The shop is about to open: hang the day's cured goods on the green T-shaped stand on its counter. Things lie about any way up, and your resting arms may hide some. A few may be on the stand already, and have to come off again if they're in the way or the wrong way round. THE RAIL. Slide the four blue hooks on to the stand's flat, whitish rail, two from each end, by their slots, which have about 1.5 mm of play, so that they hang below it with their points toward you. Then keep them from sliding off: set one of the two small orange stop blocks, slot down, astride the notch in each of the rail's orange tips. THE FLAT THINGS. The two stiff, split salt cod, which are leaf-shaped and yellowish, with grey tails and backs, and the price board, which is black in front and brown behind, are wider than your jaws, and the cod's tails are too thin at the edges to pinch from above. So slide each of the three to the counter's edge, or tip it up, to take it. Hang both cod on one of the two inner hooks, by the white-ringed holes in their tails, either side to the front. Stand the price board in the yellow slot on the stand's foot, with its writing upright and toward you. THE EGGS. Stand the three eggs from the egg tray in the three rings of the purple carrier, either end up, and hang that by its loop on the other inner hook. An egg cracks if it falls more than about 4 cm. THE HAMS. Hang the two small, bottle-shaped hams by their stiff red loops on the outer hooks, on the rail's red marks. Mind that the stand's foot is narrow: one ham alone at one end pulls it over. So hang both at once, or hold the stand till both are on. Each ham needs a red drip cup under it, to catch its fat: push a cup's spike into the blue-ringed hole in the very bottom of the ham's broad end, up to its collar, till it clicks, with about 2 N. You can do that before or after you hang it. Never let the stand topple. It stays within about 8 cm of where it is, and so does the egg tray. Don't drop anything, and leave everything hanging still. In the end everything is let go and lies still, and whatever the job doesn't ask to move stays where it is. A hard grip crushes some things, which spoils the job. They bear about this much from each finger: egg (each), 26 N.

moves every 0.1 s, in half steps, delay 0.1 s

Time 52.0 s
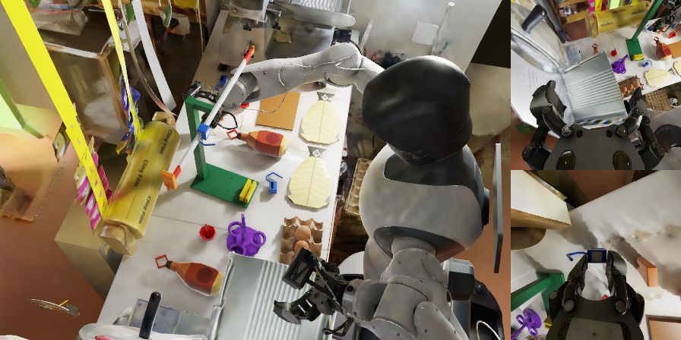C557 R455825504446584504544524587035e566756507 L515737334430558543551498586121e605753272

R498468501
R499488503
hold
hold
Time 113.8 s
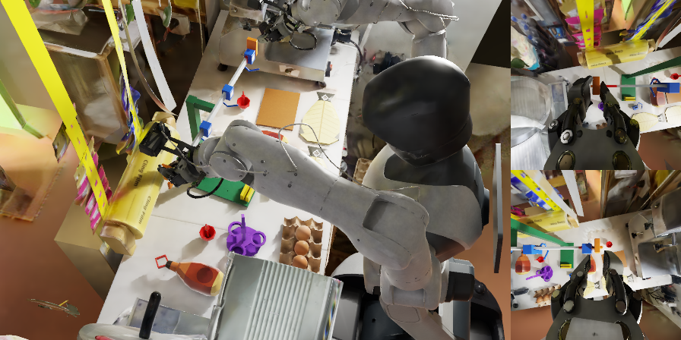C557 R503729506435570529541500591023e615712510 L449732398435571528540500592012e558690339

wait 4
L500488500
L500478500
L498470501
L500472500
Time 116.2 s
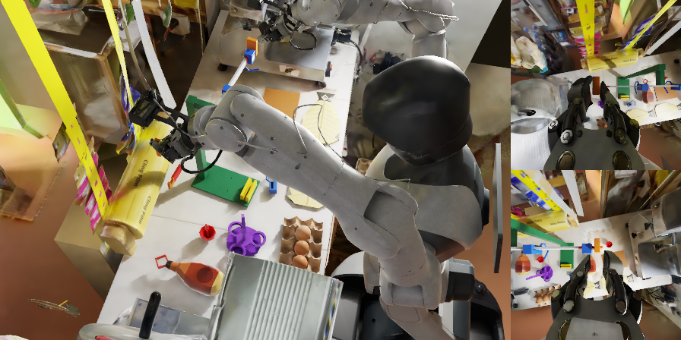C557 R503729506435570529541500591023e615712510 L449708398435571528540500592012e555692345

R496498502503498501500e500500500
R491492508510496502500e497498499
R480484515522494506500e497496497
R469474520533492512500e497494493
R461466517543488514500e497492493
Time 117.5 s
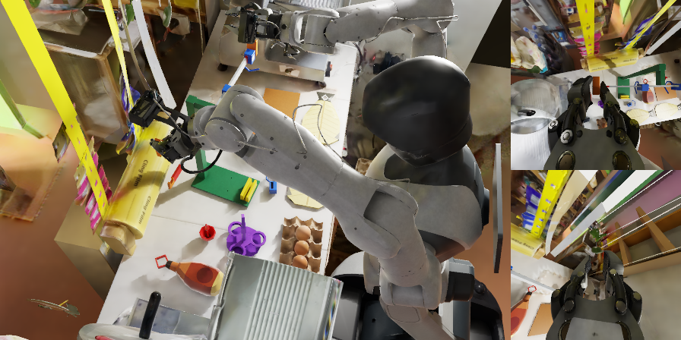C557 R479705493405509529510419558023e612707504 L449708398435571528540500592012e555692345

R479542361573446492500e494486481
R494570361572446486500e494486481
R508598368569448479500e494486481
R522620386563450475500e494486481
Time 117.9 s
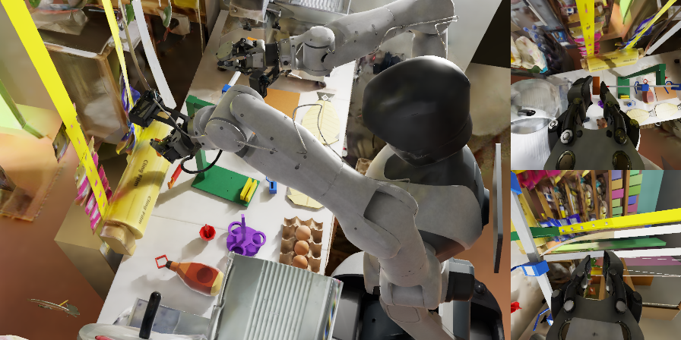C557 R476715464401510493490401507023e611704501 L449708398435571528540500592012e555692345

R535634406560452472500e494488481
R546642430558458468500e495488483
R555640452553464466500e495488483
R561632474548468466500e495490485
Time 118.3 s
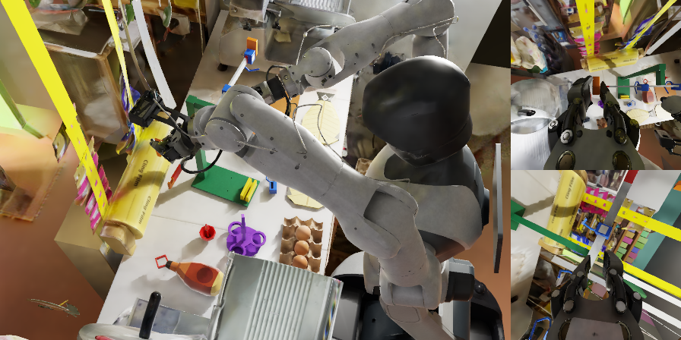C557 R486747444415543470474415454023e609702497 L449708398435571528540500592012e555692345

R561620491543474468500e496492486
R558604503537480471500e496492486
R552586510531484476500e497492488
R543566514524488481500e498494490
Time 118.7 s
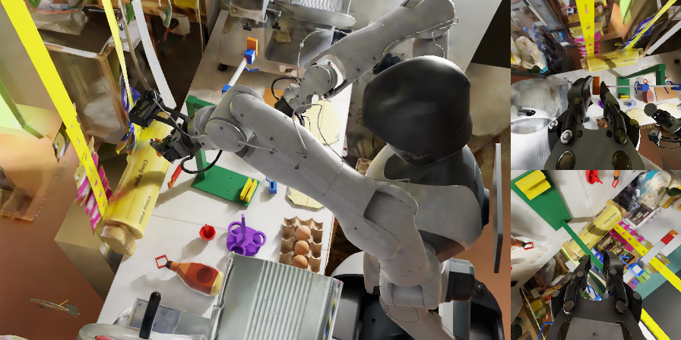C557 R497766444430566472468436430023e609700494 L449708398435571528540500592012e555692345

R532548514517492484500e499496494
R519526509511496491500e498498496
R506510504e499500498
hold
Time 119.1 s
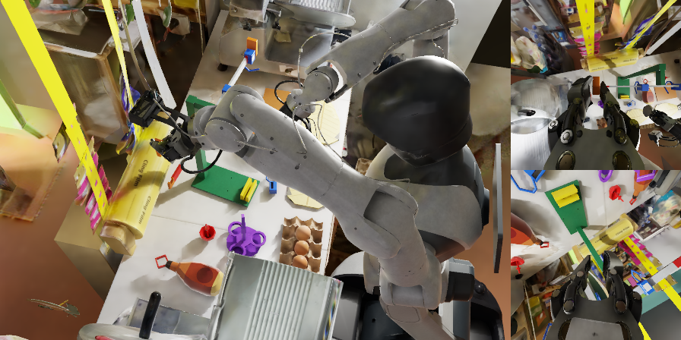C557 R502775446438575477467448422023e608699493 L449708398435571528540500592012e555692345

hold
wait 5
R506528499509494496500e488496492
R525600498534482487500e455490463
R557676497557466475500e419486430
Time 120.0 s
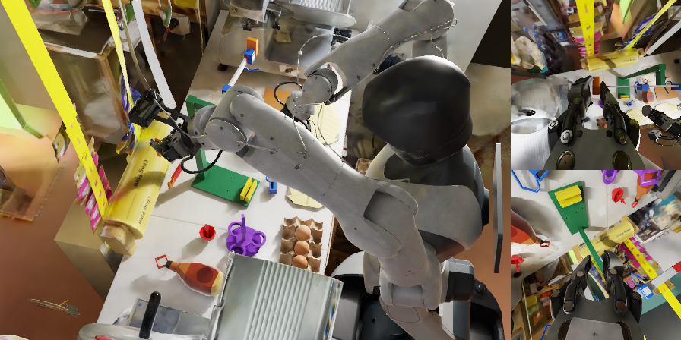C557 R504782446441578482471458414023e603699488 L449708398435571528540500592012e555692345

R587710499564454468500e399492409
R597688503556452469500e406502410
R577626506538466477500e435508437
R539556505517486488500e470506472
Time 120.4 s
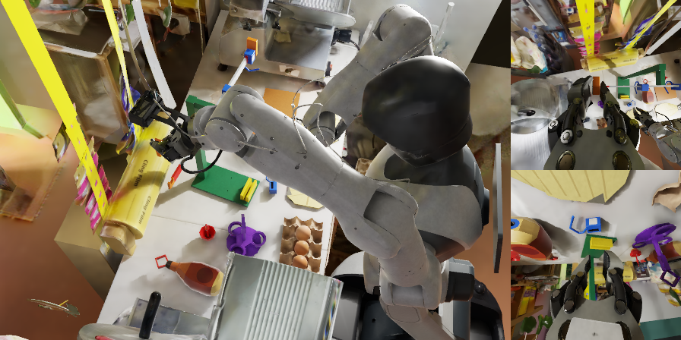C557 R518814446458591498493495400023e590698476 L449708398435571528540500592012e555692345

R511514504
hold
hold
hold
R490522502500500500523
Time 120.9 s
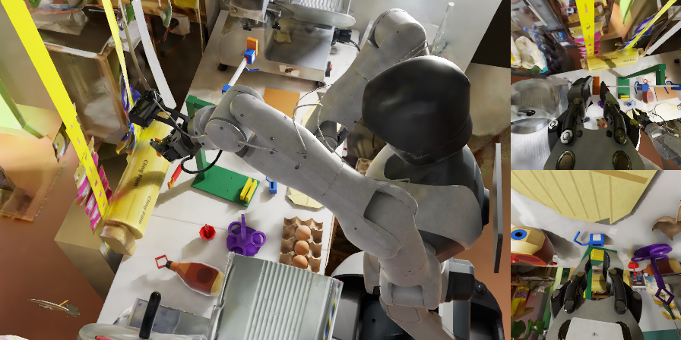C557 R521819446461592501497499400023e586699473 L449708398435571528540500592012e555692345

R481542502500500500523
R481550502499500498513
R481550502
R484540503
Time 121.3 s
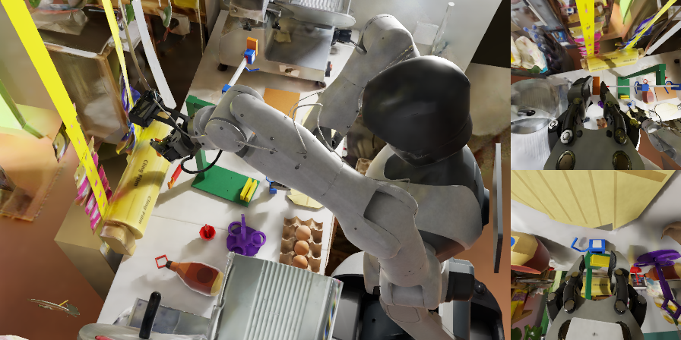C557 R518826447460592500497499400045e579702472 L449708398435571528540500592012e555692345

R487532501
R494516501500500500475
R497506499500500500475
R497500499500500500485
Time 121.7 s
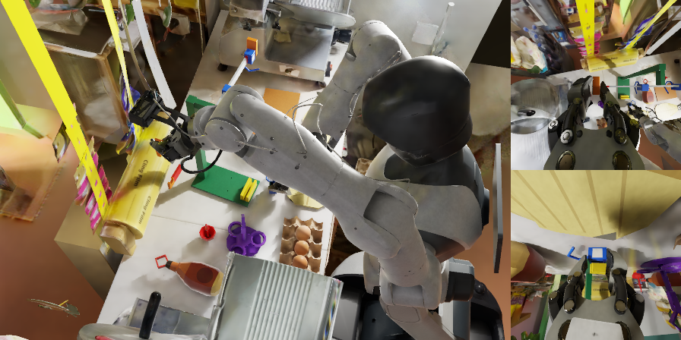C557 R516831447461592500497499400035e574706472 L449708398435571528540500592012e555692345

R498500501500500500487
R500500500500500500487
R500500500500500500487
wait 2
R500480500
R500460500
R495446498
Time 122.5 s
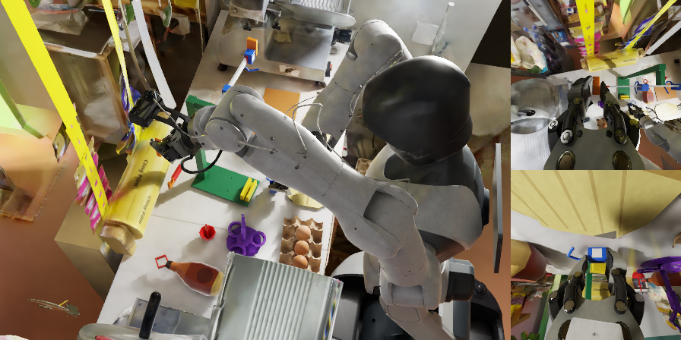C557 R516829447462592501497499400034e576705472 L449708398435571528540500592012e555692345

R495446498
R497466497
R497486499
hold
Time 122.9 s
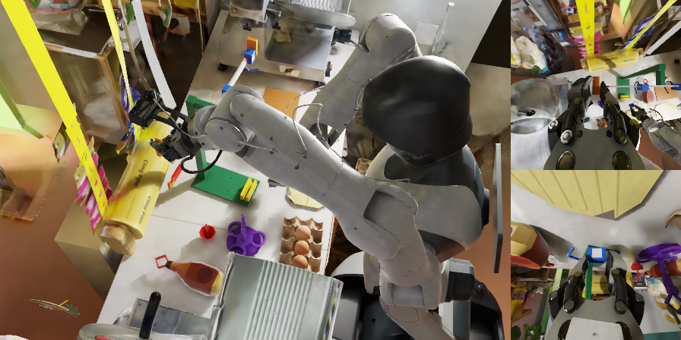C557 R515822447461592501497499400034e582701473 L449708398435571528540500592012e555692345

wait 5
R483474477484502503490
R463448455469506503490
R449430453463510505490
R450428454464510507490
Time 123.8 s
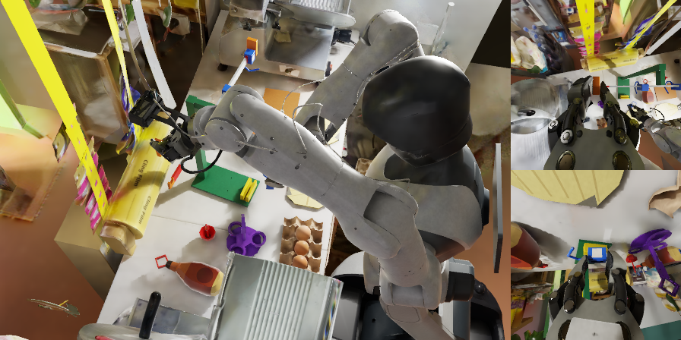C557 R510813440460591486494482402034e584701478 L449708398435571528540500592012e555692345

R453426453466510506490
R455424452466510506490
R454422450465508509490
R454422450465510509490
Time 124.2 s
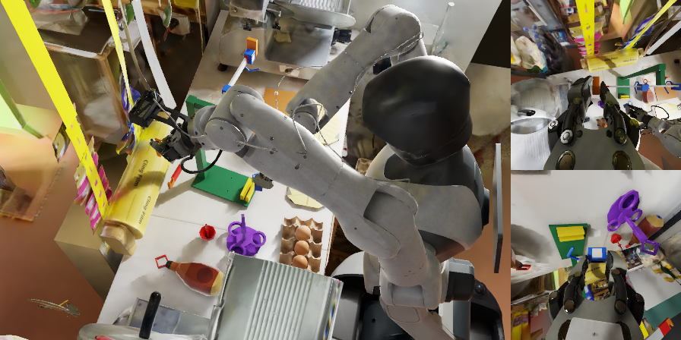C557 R502798430455583467489458410034e586702484 L449708398435571528540500592012e555692345

R456424445465510509490
R456426443465508509490
R456428439465508509490
R455426437465510509490
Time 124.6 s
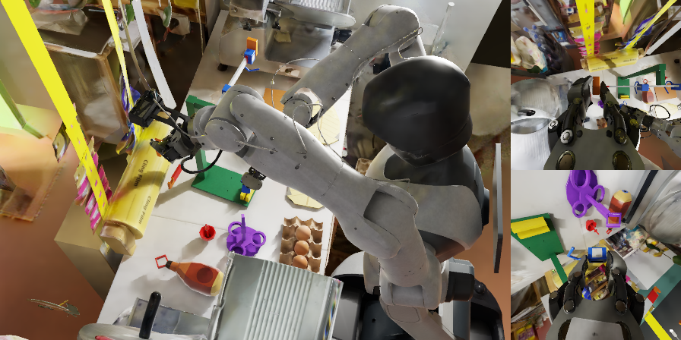C557 R494785419448571452486438423034e586704487 L449708398435571528540500592012e555692345

R455428432464508507490
R453430433465508509490
R451434432465508509490
R451438428466506508490
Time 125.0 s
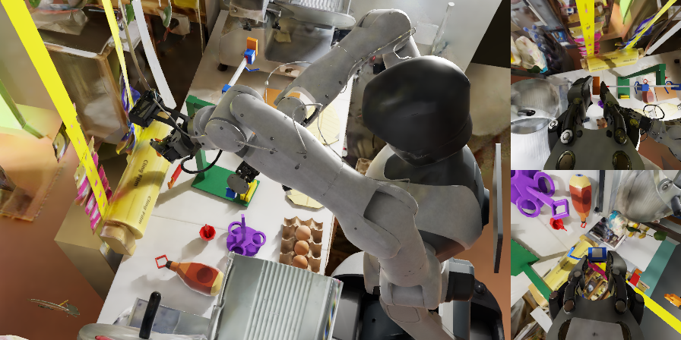C557 R485770406441553439487419443034e581707488 L449708398435571528540500592012e555692345

R447440429466508508490
R445442428465508509490
R441446434465506509490
R436450438466506508490
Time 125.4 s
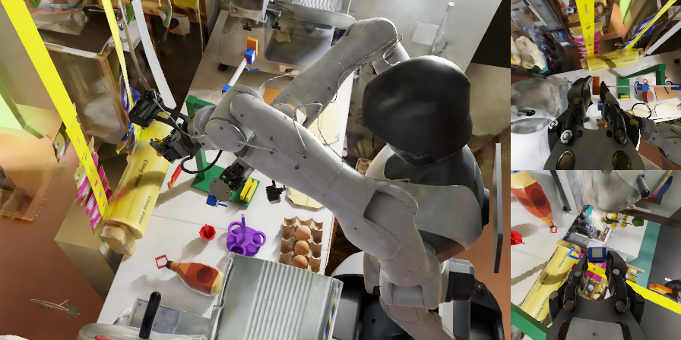C557 R472755390433529431491405469034e571713483 L449708398435571528540500592012e555692345

R438458453471506508490
R445468463475504509490
R449476474479504507490
R471488484486502504490
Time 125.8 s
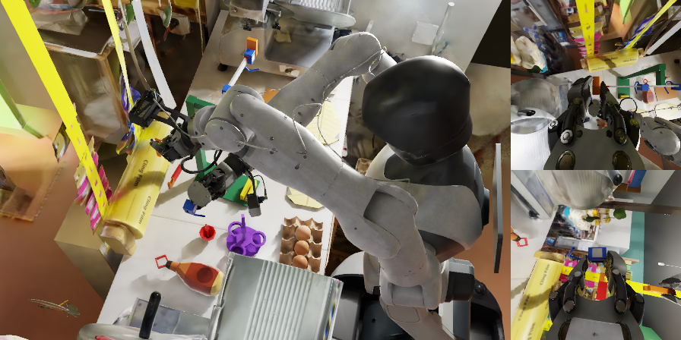C557 R462747383430513430496401485034e564719478 L449708398435571528540500592012e555692345

R474492491490502502490
R470488496489504505490
R471488498489504505490
R477492497492502501490
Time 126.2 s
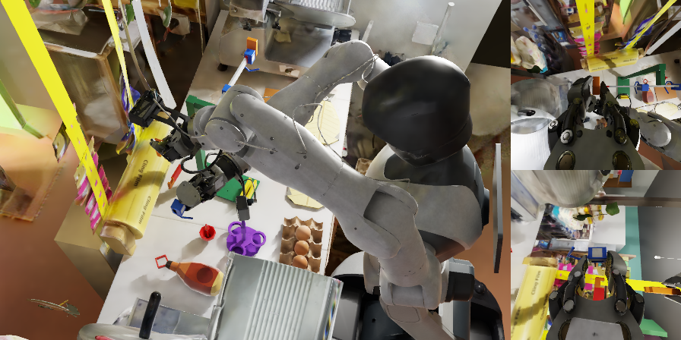C557 R456745381428505430499400494034e560723475 L449708398435571528540500592012e555692345

R480492498493500503490
R482494499494500502490
R487498499496502502490
R488494498494502502490
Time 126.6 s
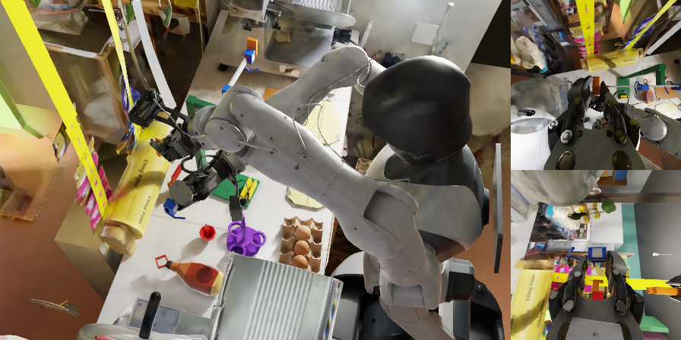C557 R452743381428501431501400498034e558725474 L449708398435571528540500592012e555692345

R488494497
R487496499496500500490
R490496498
R496500500
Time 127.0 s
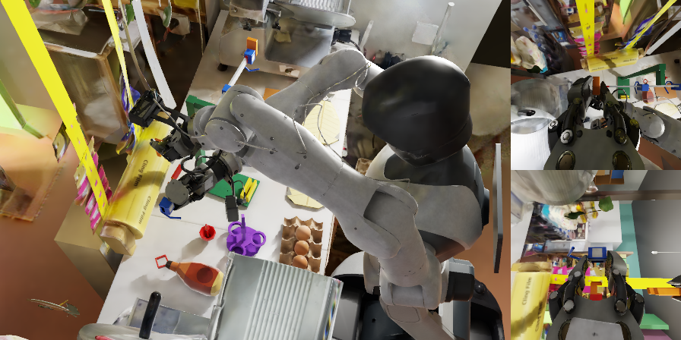C557 R450742381428498431502400501034e557727473 L449708398435571528540500592012e555692345

hold
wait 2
R493500509
R490500517498498496490
R490500517
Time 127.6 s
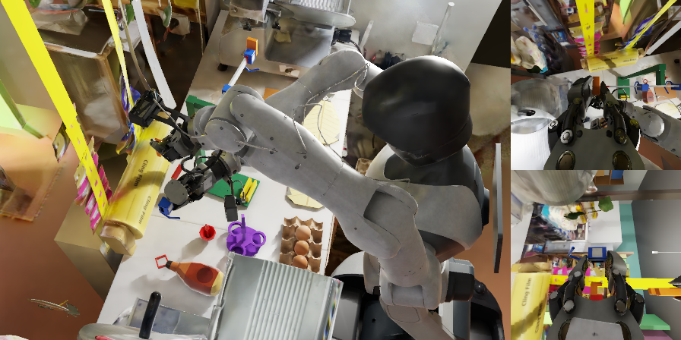C557 R450742381428499430501400501034e556727473 L449708398435571528540500592012e555692345

R490498517
R494500516499500498490
R493500518
R495500513499500498490
